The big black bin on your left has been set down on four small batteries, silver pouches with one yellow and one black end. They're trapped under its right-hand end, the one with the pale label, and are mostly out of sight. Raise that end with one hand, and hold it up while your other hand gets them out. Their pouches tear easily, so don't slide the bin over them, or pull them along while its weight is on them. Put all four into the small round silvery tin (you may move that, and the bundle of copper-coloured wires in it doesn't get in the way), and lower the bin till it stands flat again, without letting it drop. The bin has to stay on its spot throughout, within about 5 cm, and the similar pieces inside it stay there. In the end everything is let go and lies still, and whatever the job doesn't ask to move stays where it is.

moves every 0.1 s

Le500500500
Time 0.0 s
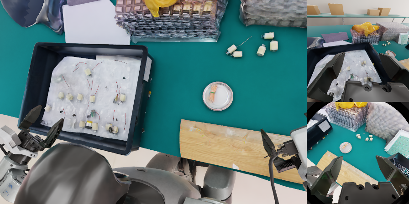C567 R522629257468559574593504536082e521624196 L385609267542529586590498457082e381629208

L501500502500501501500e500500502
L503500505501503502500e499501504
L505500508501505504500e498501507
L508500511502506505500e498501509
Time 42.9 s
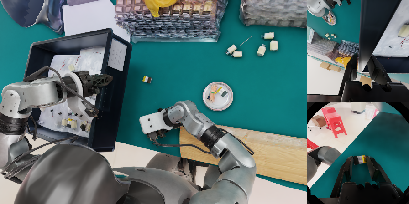C567 R428671254416544469466501594032e498639235 L422625287530587539405526516020e376589240

R505483499500499504490
R505484499500500503490
R507483499501500503490
R510482499501500503490
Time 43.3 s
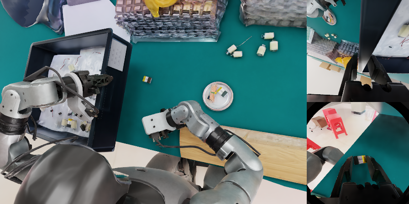C567 R432667253416544469466502594032e502638234 L422625287530587539405526516020e376589240

R509481499501499503490
R509481499501499503490
R509481499501499503490
R509482499501500503490
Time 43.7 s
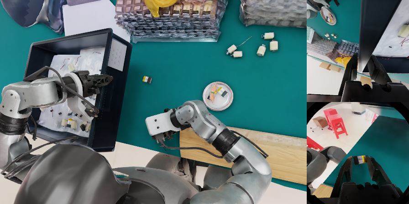C567 R436663253416544469466502594032e506637233 L422625287530587539405526516020e376589240

R504486500501500504490
R501490500501500503490
R498493501501499503490
R498493500501499503490
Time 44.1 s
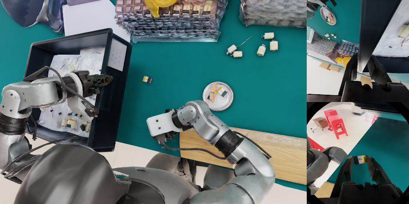C567 R437662252416543469466502594032e507637233 L422625287530587539405526516020e376589240

R498494501
R498494501501500503490
R498495501
R498496500
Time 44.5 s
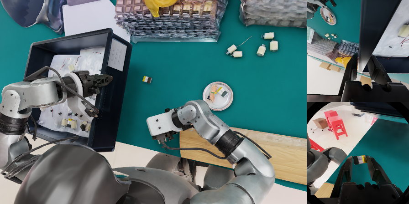C567 R437661253415542469466501594032e507637233 L422625287530587539405526516020e376589240

hold
hold
hold
hold
R502501504500501500490e501500499
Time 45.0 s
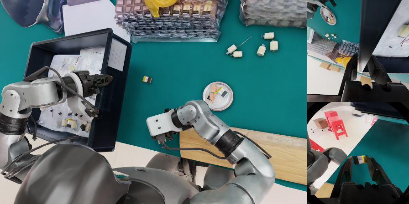C567 R437660253415542469466500594032e507637232 L422625287530587539405526516020e376589240

R508502514500506501490e502501496
R518505527500513501490e504501491
R530507539499520502490e507502486
R544510547500525501490e509501484
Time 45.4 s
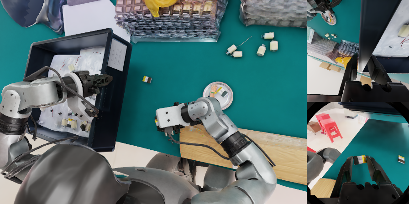C567 R443662261410539483482501598032e509638229 L422625287530587539405526516020e376589240

R557513550500529500490e510500481
R568515546501530499490e510500480
R574515538501530498490e509499480
R576515528501529497490e509498480
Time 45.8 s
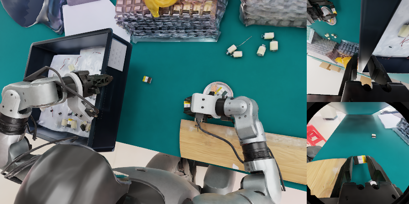C567 R463666273408539511513501599032e511638223 L422625287530587539405526516020e376589240

R571513519501525497490e508497483
R559510511501520496490e507497487
R540506506501513497490e505497492
R521503502500506498490e503498496
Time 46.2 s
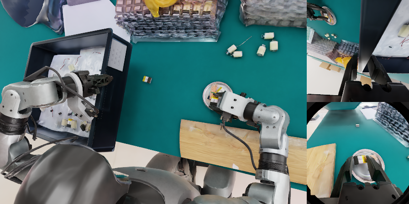C567 R483670277415541535538500593032e513637217 L422625287530587539405526516020e376589240

R509502501
R505502500
R503502500
R503501499
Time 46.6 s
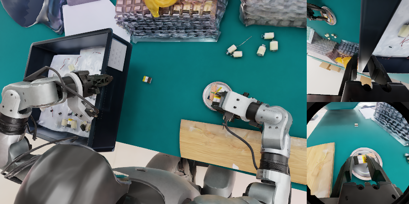C567 R485670277416541535539500592032e513637217 L422625287530587539405526516020e376589240

R503501499
R502501499
hold
hold
hold
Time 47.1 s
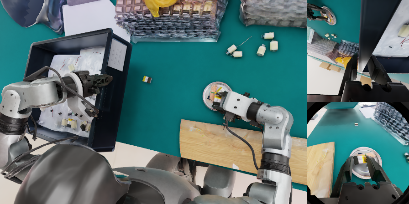C567 R485670277416541535539500592032e513637217 L422625287530587539405526516020e376589240

R500497500500500500514
R499493500500500500509
R498487500500500500505
R497484501
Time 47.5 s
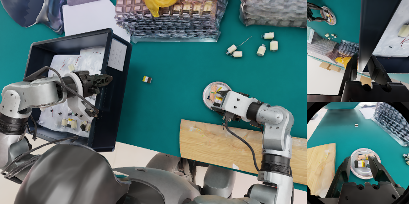C567 R485668277416542535538500592041e514636216 L422625287530587539405526516020e376589240

R497482501
R497483501e509493497
R498489501e508494498
R497495501
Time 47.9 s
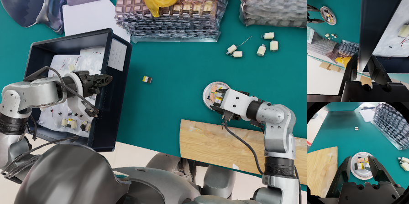C567 R485663277416542535538499592040e517635215 L422625287530587539405526516020e376589240

R496499500
hold
hold
hold
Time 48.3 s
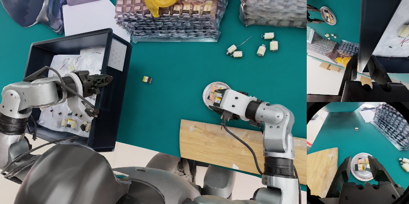C567 R484663277416542535538500592040e516635216 L422625287530587539405526516020e376589240

hold
R495501504500501501500e498502503
R481505514498503504500e491506512
R461511527497505506500e481511524
R439517535494505507500e471513536
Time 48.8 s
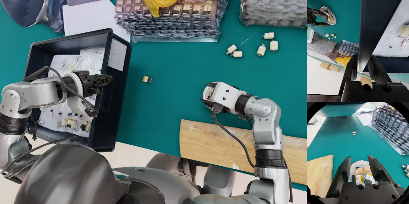C567 R475664284415537538542503591040e512637221 L422625287530587539405526516020e376589240

R422521535493502503500e463511543
R410521528494498498500e457505546
R409520518496495492500e455499543
R418516509500494488500e458493536
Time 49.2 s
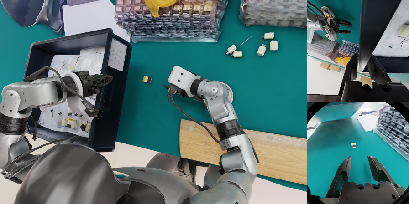C567 R445668296415538536541507591040e499639236 L422625287530587539405526516020e376589240

R434512502502494486500e465491527
R458509498503495489500e477493517
R479506497502497493500e488496508
R492503498502498497500
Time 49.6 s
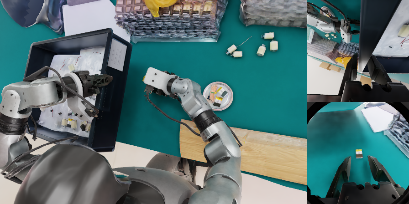C567 R432671296418547533538501592040e491637242 L422625287530587539405526516020e376589240

R495499499
R495497500
R495496500
R495496500
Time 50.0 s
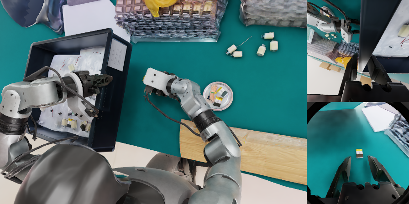C567 R432671296418547533538501593040e491637242 L422625287530587539405526516020e376589240

R496497500
R497497500
R498498500
hold
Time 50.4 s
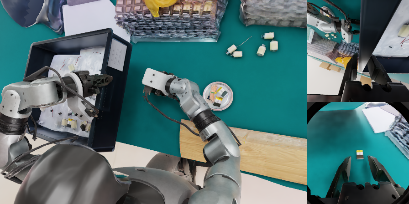C567 R431670296418547533537500593040e491636243 L422625287530587539405526516020e376589240

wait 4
R500501501e499499501
R498503503e496498504
R495507505e492496506
R492510506500499500500e488494509
R492512505e486492510
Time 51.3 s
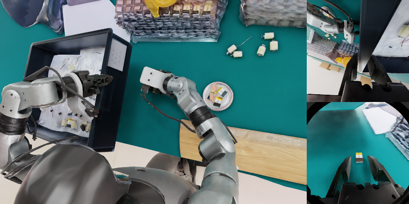C567 R428672298418547532536499593040e487635245 L422625287530587539405526516020e376589240

R493513504499498500500e485492509
R494512502e486492508
R495510501e488493507
R499507500500499500500e494496504
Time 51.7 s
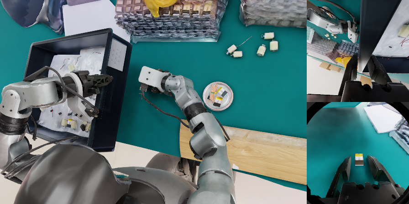C567 R426675299417547531534499594040e483632248 L422625287530587539405526516020e376589240

R499504499e497498502
hold
R502502500
R502502500
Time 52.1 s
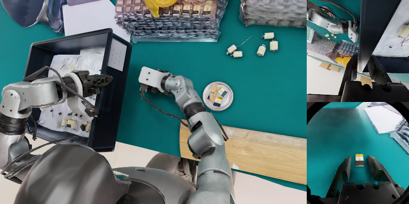C567 R425675299417546530534499594040e482632248 L422625287530587539405526516020e376589240

R502502500
R502502500
R502502500
R501502500
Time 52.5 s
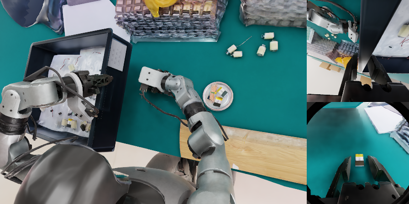C567 R425675299416546530533499594040e482632249 L422625287530587539405526516020e376589240

R501501500
hold
hold
hold
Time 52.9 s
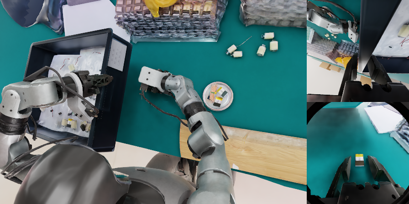C567 R425675299417546530533499594040e482631249 L422625287530587539405526516020e376589240

hold
R501501499499500499472
R500501499499500499472
R501501500500500499483
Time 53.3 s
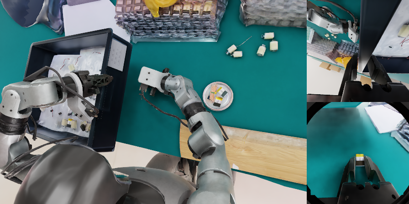C567 R425675299417547530533500594020e482632248 L422625287530587539405526516020e376589240

R501501501500500500493
R500501500500500500493
R501501500500501500493
R506499500
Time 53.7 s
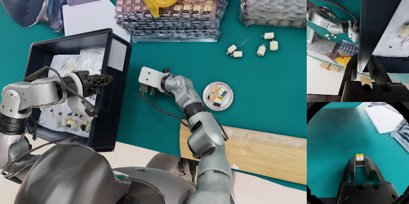C567 R425675299417546530534499594020e483632248 L422625287530587539405526516020e376589240

R511496498
R513495498
R511491498
R509487498
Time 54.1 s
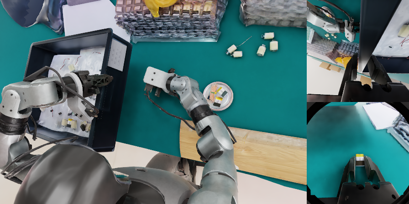C567 R431675298418548531535500594020e488634246 L422625287530587539405526516020e376589240

R508482499
R506479499502498502490
R506479499502498502490
R507480499501499503490
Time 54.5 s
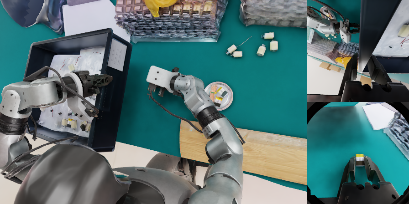C567 R435671297418549530535500594020e493635244 L422625287530587539405526516020e376589240

R506480499501499503490
R506479501501499503490
R507478501502499503490
R507479500502500503490
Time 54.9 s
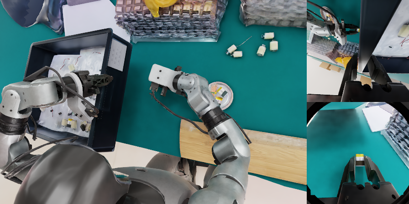C567 R438667297418549530534500594020e496635243 L422625287530587539405526516020e376589240

R508478500502500503490
R507478501502499503490
R508478501
R508479501
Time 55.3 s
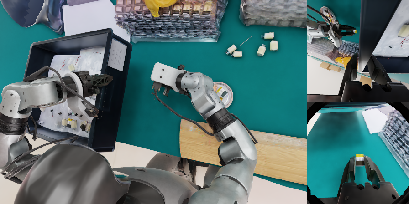C567 R442662296418549530534500594020e500635243 L422625287530587539405526516020e376589240

R506482501
R502486502
R499490502
R499492502
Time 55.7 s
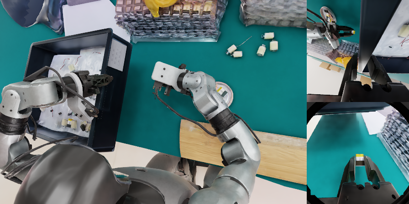C567 R443660296418549529534500594020e501634242 L422625287530587539405526516020e376589240

R499493503
R499493503
R499493503
R499494502
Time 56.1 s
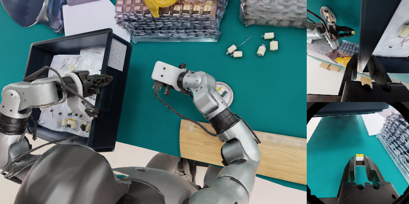C567 R443659296417548530534500594020e501634242 L422625287530587539405526516020e376589240

R499495501
R499496501
hold
hold
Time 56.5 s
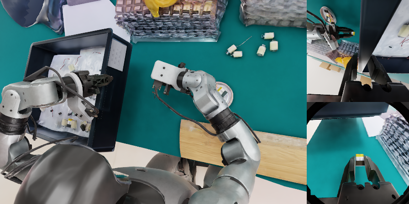C567 R442658296417546530534499594020e501635242 L422625287530587539405526516020e376589240

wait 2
R507502500499501500490e503501497
R524507499498503501490e510504489
R547514495498505502490e520506476
R568520488499506500490e528506465
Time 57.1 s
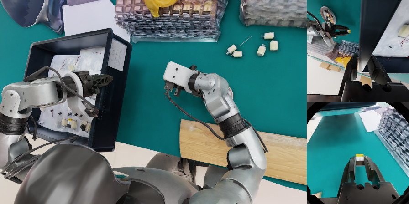C567 R453662294417546532537504593020e505636237 L422625287530587539405526516020e376589240

R581520480500505497490e531503458
R585517471501502494490e530498456
R580514465501500491490e526494458
R566510466501498490490e521491465
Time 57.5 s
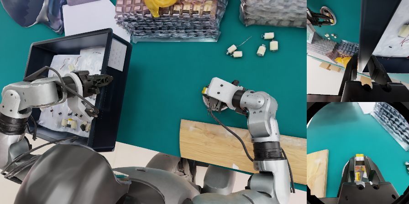C567 R478668284421552533540503592020e515635223 L422625287530587539405526516020e376589240

R544505475501498492490e513493477
R522501488501499495490e507496489
R509501495
R504502498
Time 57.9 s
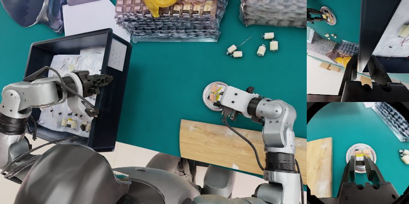C567 R488669279424556532538499592020e518634218 L422625287530587539405526516020e376589240

R504504497
R504504497
R504504497
R503503498
R502502499
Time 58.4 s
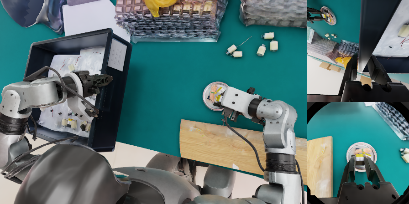C567 R489669278424557532539499592020e518634217 L422625287530587539405526516020e376589240

hold
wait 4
R500499500500500500514 L502504500
R500498500500500500514 L503507500500500502490
R500497500500500500511 L505512500500500503490
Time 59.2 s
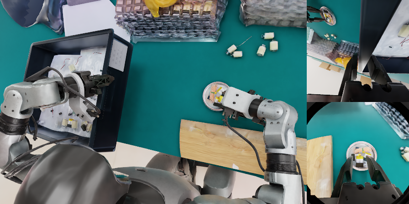C567 R489670278425557532539499592031e518634217 L422626287529587539405525516020e376589240

R499495500 L507515499500500504490
R499495500 L507517499500500504490
R499495500 L506515499500500504490
R498494500 L505515499500500504490
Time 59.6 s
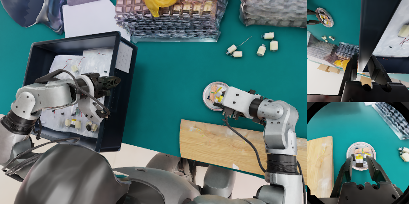C567 R490668278425558532539499592032e518633217 L424631286526588540404521516020e377590242

R499492500 L505516498501500504490
R498491500e506494500 L506518498501500505490
R499492500e507494500 L505516499501500505490
R498492500 L504516500501500505490
